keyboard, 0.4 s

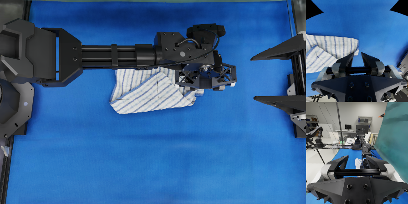R 190 395 129, -100 4 -1, -1 -4 100, 66. L 136 642 185, 15 99 0, 99 -15 -2, 28. Camera 675, -1 98 21, 100 1 0

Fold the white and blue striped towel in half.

L> d2 f1 s3 x1
